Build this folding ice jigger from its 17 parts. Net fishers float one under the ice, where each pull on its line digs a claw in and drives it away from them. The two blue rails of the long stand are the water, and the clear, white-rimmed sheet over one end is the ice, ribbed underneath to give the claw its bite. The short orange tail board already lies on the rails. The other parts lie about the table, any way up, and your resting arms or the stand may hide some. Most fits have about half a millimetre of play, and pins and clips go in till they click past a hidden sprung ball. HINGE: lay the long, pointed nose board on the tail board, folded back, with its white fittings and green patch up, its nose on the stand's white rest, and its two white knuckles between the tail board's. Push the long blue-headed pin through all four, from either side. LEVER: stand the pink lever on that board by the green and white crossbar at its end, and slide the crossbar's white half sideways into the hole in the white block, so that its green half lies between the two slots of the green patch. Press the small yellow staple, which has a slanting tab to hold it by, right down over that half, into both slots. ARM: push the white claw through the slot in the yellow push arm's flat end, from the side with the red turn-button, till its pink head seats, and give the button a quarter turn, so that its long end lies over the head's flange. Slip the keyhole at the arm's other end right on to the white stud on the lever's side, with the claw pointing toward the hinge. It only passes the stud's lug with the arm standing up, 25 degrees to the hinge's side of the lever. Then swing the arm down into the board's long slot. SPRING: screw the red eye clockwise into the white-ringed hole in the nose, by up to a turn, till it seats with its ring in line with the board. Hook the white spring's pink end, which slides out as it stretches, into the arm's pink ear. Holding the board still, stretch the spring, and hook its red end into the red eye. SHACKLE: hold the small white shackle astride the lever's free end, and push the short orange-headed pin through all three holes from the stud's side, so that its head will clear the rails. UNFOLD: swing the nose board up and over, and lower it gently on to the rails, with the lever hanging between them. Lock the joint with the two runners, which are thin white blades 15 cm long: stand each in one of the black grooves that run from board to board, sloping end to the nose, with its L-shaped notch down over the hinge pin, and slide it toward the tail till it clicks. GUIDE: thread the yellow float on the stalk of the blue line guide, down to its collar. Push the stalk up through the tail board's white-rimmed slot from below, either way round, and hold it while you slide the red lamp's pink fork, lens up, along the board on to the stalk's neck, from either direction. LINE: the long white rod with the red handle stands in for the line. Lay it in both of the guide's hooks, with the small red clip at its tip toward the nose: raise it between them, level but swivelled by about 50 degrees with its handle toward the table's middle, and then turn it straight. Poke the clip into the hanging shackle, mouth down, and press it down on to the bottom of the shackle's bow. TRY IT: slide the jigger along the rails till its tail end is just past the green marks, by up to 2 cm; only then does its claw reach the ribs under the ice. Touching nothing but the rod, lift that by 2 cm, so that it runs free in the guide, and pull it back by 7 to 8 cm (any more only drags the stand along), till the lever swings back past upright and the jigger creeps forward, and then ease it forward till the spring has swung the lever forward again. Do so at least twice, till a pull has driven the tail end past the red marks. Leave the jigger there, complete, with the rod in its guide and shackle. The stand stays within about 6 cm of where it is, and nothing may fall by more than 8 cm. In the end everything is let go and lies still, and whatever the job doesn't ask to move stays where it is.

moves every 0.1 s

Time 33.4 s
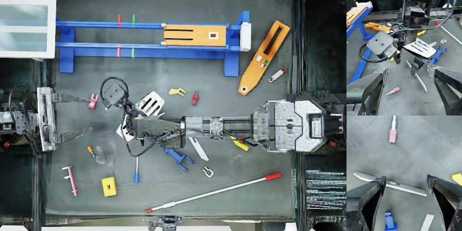C588 R477704260489597521570493571061 L450667255597524507506504400061

R504486502500502500500 L501502496496501503472
R508471503500503500500 L503505492492502506472
R510458505499504501500 L504505489490503508485
R506462503499503503500 L505500491493503505500
R506460505499504504500 L505499490492504505500
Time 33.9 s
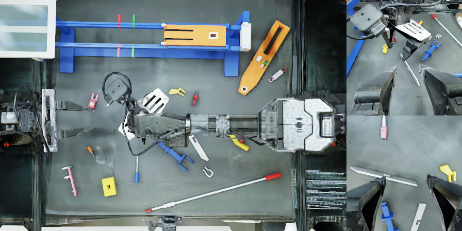C588 R481696261492598521572491569061 L450670253594533503505495400034

R509456505499505503500 L506500489490504506500
R514451505499506502500 L507500486489504507500
R509462505500505503500 L506499490492504505500
R509462505500505504500 L506499491492503505500
R511458505499507504500 L506500489490502507500
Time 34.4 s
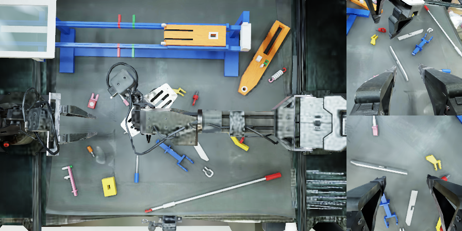C588 R486684263494598520577492564061 L451672248590542495503483402034

R517453508499508503500 L507501489489501509500
R512464506499505503500 L506499493493501506500
R512465506499506503500 L506499492494500506500
R516462507499508503500 L506499491493499508500
R520455508499509503500 L507500488493501509500
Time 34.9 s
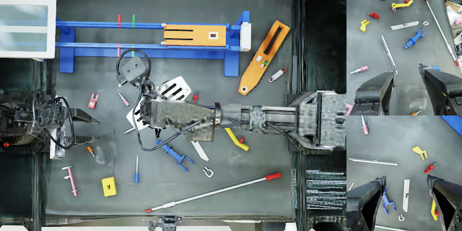C588 R494671266496598519583492556061 L453675245584553490508470405034

R513466506499506504500 L505499490497502506500
R515468506499506503500 L506498489495501506500
R519465507499508503500 L506500487494500508500
R524460509499510503500 L507501485494500510500
R516470507499507503500 L505499489497501506500
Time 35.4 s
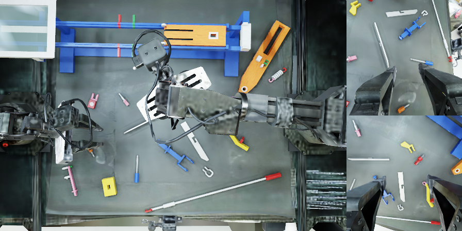C588 R502659269497598518589494546061 L454677240577563485514462409034

R519473506499507502500 L506498489497500506500
R523471508499509502500 L507500488495498508500
R529466510499511503500 L507501485495498510500
R521477508499508502500 L505498489497500506500
R523480508499509501500 L505499489498500506500
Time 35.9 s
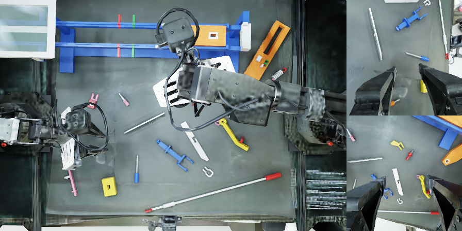C588 R511649273498599516594496534061 L456680236568571483523458412034

R528481509498511501500 L507500488497497508500
R534478511498513501500 L507501485496497510500
R524484509499509502500 L505499488498499506500
R526489509499510501500 L506498489499498506500
R530492510498512501500 L506499487498496508500
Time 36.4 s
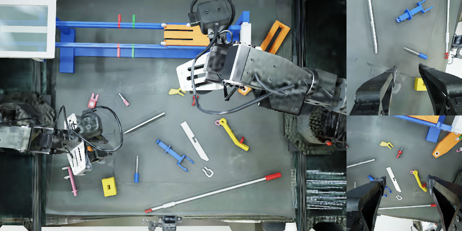C588 R522643277499599514598498521061 L457682232560578484533457416034

R536491513498514501500 L507501484498496510500
R538497515498515501500 L507501484499495510500
R539503513498515501500 L507501483499494510500
R537507513498514501500 L507501483500494509500
R535513513498514501500 L507500484500493509500
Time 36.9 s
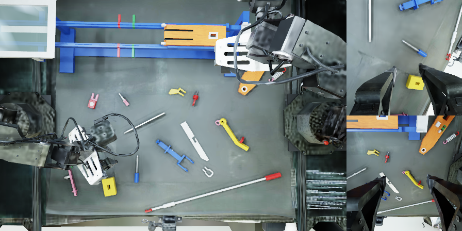C588 R540643284501599511600499497061 L459686226545588487552463423034

R533517513498514501500 L507500484501493509500
R533520512497514500500 L507500485501492508500
R521514508498509500500 L506497488501496504500
R519518507498508500500 L505497489502495504500
R521524508499509500500 L506497487502493505500
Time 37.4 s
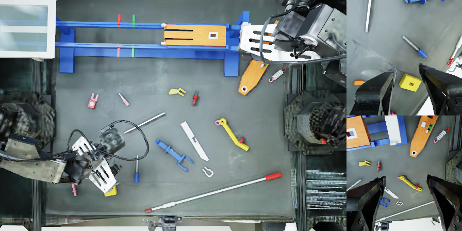C588 R552650288502600508598500481061 L461689221535594494565471430034

R526528511498512500500 L506500484503492507500
R518519508499508500500 L506497488502495504500
R517522507499507500500 L505497488502495503500
R518527507499508501500 L505498487503492504500
R523533510498510500500 L506499485504491505500
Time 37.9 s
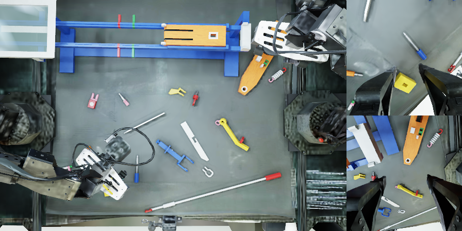C588 R562660292502600506595500468061 L462692217525597502577481439034

R516523507498508500500 L505496488503495502500
R514525506498507500500 L505496488503495502500
R516530506499506500500 L506497488504492502500
R519536508498508500500 L506498485505490503500
R513525506499506500500 L504496488504494501500
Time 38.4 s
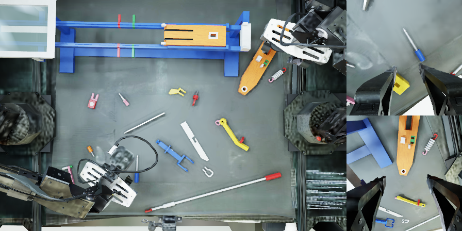C588 R569672295502600505590501457061 L464694212517598511585491448034

R511527504499504500500 L504496488504494501500
R512533504499504499500 L506497488505491501500
R514539506498505499500 L506497486506490501500
R510528505498504499500 L504495489504494500500
R506530505498503499500 L503495489505494500500
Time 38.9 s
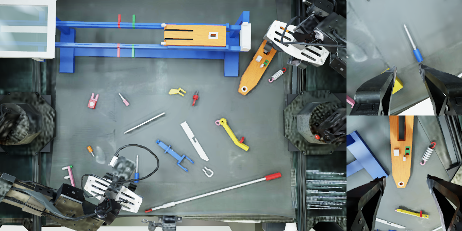C588 R574683298501600504587501451061 L465697208511597520591498460034

R502537506498503499500 L505496487506491500500
R501540507498503499500 L506496486507490499500
R497540507 L505497484508490499500
R494539506 L505497485509489498500
R493535505 L504496485508490498500
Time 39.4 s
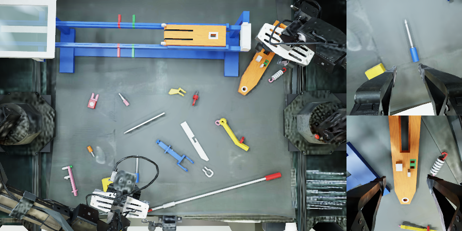C588 R573698301501600504586501448061 L467700203505594534597503476034

R495523502 L505496484509489496500
R498512499 L506496484510488496500
R500507497 L505494486507492496500
R500506496 L503495492505495496500
R500505497 L503497496503496496500
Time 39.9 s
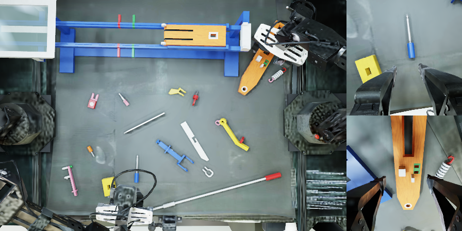C588 R573701302501600504585501448061 L469703199502589545600502491034

R499505497 L503498498503497497500
R500504497 L503497497502498497500
R500502499 L503496497502498497500
L502496497502497497500
L502496497501498497500
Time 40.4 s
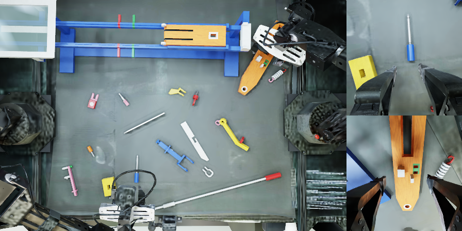C588 R573702302502600503585500448061 L469707200501587550600501496034

L502493496
L502490496
L501489496
L501489496
L501489496
L500489495
L501489497
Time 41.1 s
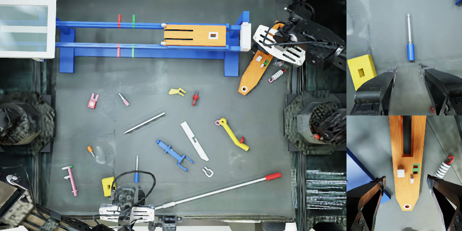C588 R573702302502600502585499448061 L469707199501587550600501496034

L502490497
L502493499
L501497500
hold
hold
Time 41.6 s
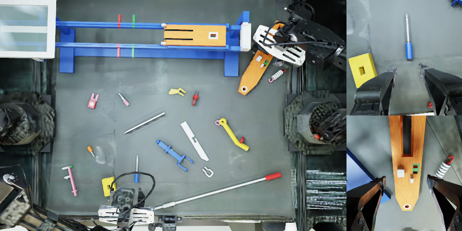C588 R573702302502600502585499448061 L470705199503587549600499496034

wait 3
R500509500 L501506506
R500516501 L503512511499500500500
R500518501 L503515515498499500500
R501515501 L502514516
R501513501 L502512516
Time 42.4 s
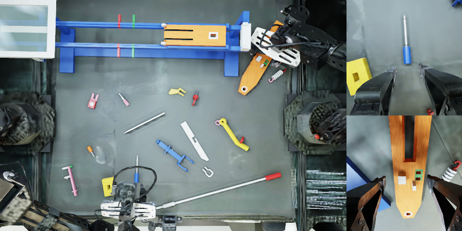C588 R572708302502600503586500448061 L471708201504588547600498496034

R502511501 L501511513
R502510500 L501510512499499501500
R502509500 L500511512
R502509500 L500510512
R502509501 L499510512
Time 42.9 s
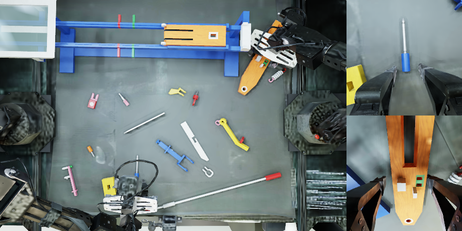C588 R572712302502600503586500449061 L472711204504589546600497496034

R502506501 L499508510
R502503500 L499506508
R502501500 L498504506
R503501500 L498504507
R502501500 L498504506
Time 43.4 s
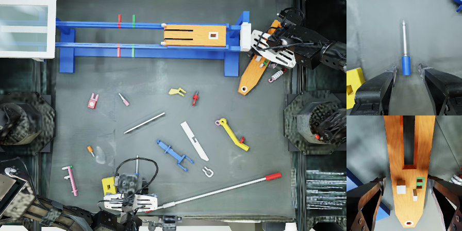C588 R572713302502600503586500449061 L472712205504589546600497497034

R502501500 L499503505
L499502503
L499502502
L499502501
hold
hold
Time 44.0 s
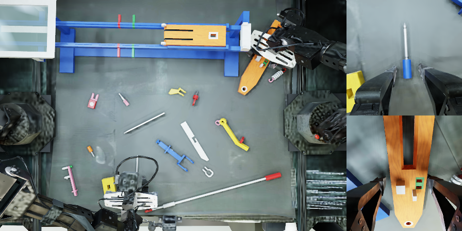C588 R572713302502600503586500449061 L472712206503589546600498497034

R501500500499500500460 L500501500500500500467
R501500500499500500460 L500501500500500500467
R500500500500500500460 L500501500500501500481
R500500500500500500460 L500501500500500500490
R500500500500500500460 L500500499500500500490
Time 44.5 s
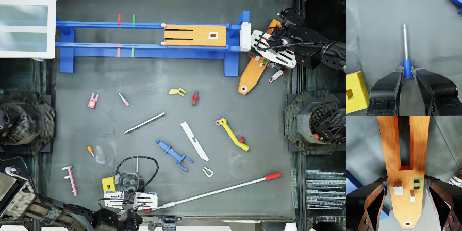C588 R572713302502600502586499448051 L472712206503589546600498496011

L499501500500500500490
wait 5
R504478497 L501479505
R509456494 L502457511
R517443497501494501490 L507448528497499498490
R522442503502488502490 L511450540496499496490
R518449509502484502490 L512456549496499495490
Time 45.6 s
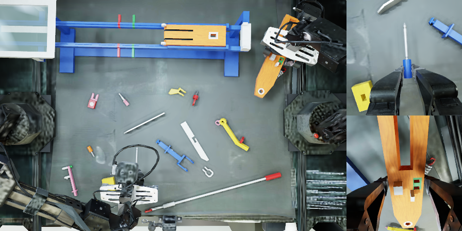C588 R580697300504600500591497458051 L474697217505590544600497496011

R511454513502481502490 L512458551497499495490
R502462514502482502490 L510464545498500496490
R498468513502484502490 L509469538498500496490
R496472512502486502490 L508472534499500496490
R497479509502491501490 L505481521499500497490
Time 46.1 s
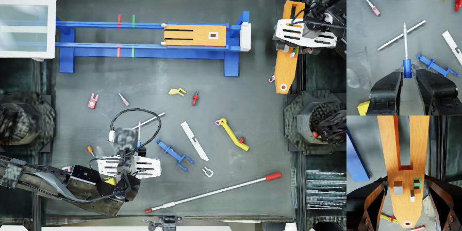C588 R583685303503600499598497482051 L478683235509591541600491497011

R495480509503491502490 L505481521500500497490
R495478509503488502490 L506479525500500497490
R494475511503486502490 L508474531500500496490
R495480509502491502490 L507480524500499497490
R494480509503491502490 L508479522501499496490
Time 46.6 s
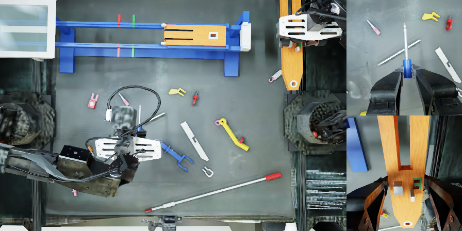C588 R582678305503600499600497499051 L479676246511590542599489497011

R492479509502489502490 L510475524501500496490
R491477510502486502490 L511470530501500495490
R492483508502490501490 L509475524500500495490
R491483507502490501490 L509476523500499495490
R489482507502488501490 L511473525501500495490
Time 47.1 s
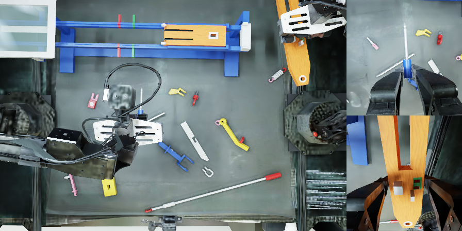C588 R581673307503600499599497515051 L481668257514589543599485497011

R487480507502485502490 L512469531502500495490
R489485506502489502490 L509477523502499496490
R488485505502489501490 L508476523502499496490
R485483505502487501490 L510472525502500495490
R483481505502484502490 L511469532502499495490
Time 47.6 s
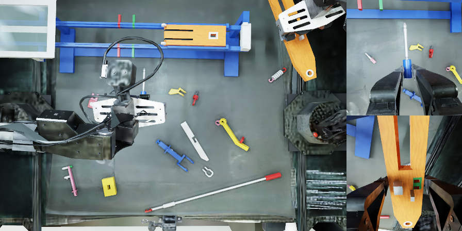C588 R578668308503600499594498533051 L484659268517588545598482497011

R487485504502489502490 L508476525502499496490
R487486504502489502490 L508476524503499496490
R484485504501487502490 L510473525503500496490
R481483504501485501490 L511469532503499495490
R485486503502489502490 L508478525503499496490
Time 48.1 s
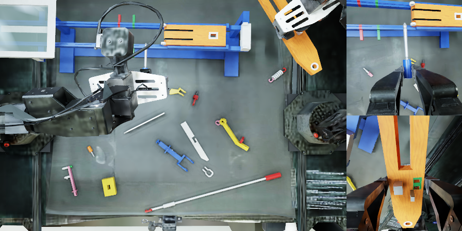C588 R574664309503600499587498549051 L486649280520585548597478498011

R484486502502489502490 L509479524503499497490
R482486503502487502490 L510476526504499497490
R479484503502484502490 L511472533504499496490
R483487502502489502490 L508480524503499497490
R479486502502486502490 L506488512
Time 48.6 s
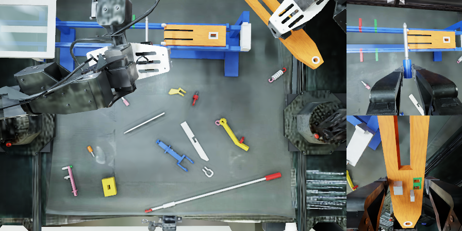C588 R569661310503600499578499563051 L487641291522583552597475499011

R474484502501481502490 L505494503
R467483501501477502490 L505496500
R464483500501477503490 L505496501
R462485498501477503490 L505495500
R461485498501477503490 L503497500
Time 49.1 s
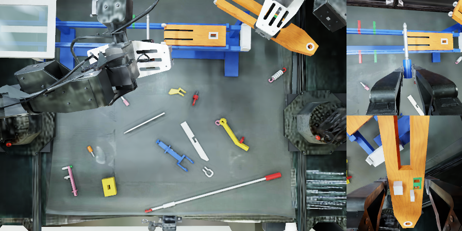C588 R558657310503600498556500583051 L488640291522582552597475499011

R459487497502476503490 L502499499
R457488496502476503490 L502500499
R455491494501476503490 L501499499
R455492495501477503490
R467492496501485503490
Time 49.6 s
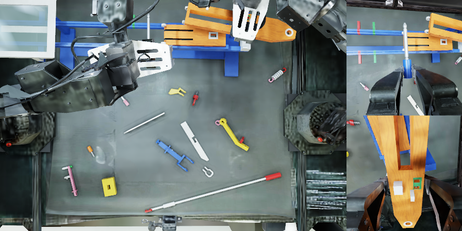C588 R542657309503600498524501597051 L488640292522582553597475499011

R470495495501488503490
R473496497502490503490
R473497496502490503490
R475495496502491504490
R480494497501493504490
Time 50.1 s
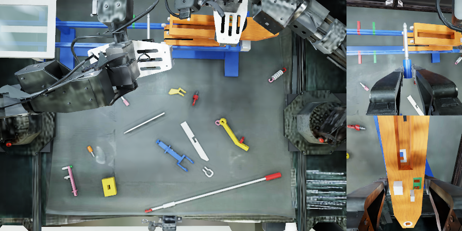C588 R532659308504600498509502600051 L488640292522582553597475499011

R485496498501496504490
R488497497502497504490
R490498497502497504490
R492497496501497503490
R495500495
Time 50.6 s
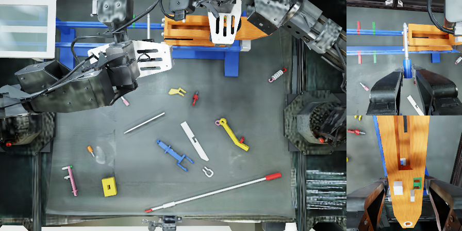C588 R529661309502600499507501600051 L488640292522582553597474499011

R496501495
R495502495
R495499495
R496496495
R496495495
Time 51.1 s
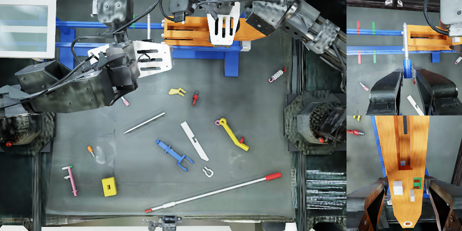C588 R529663309502600498507501600051 L489640292523582553597474498011

R496495495
R496495495
R496494495
R496494495
R497495495
R497495495
R499495498
R501496501
R502497503
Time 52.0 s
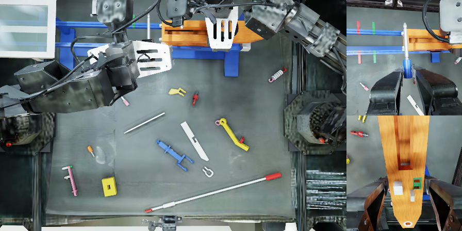C588 R528662307501600498504502600051 L488640292523582553597474498011

R502498503
R502498503
R502500502
R501500502
R501500502
R501500502
hold
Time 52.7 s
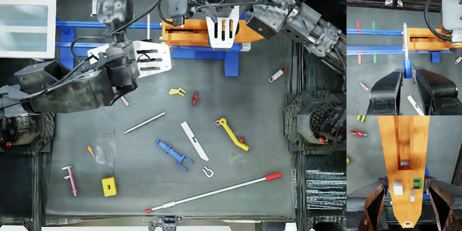C588 R528662307501600499505501600051 L488640291523582553597474498011

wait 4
R500502499
R501505498501501500490
R501506497
R501507497
R501507497
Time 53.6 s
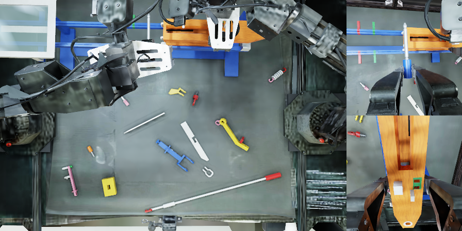C588 R529663307500600500506500600051 L488640291523582553597474498011

R500508498
R499508498
R499508498
R500511497
R500511497
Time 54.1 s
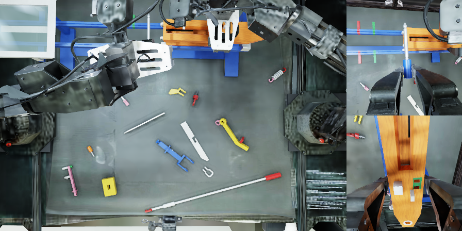C588 R529664307499600501506499600051 L488640291523582553597474498011

R500510497
R501511498
R501513498498499497490
R501512497498499497490
R501511498498499497490
R501511498498499497490
R501512498498499497490
R501512498498499497490
R501511498498499497490
R501511498499499497490
R501511498498499497490
R501511498498499498490
R501511498498499497490
R500510499
R500504499499499498490
R500497499499499499490
hold
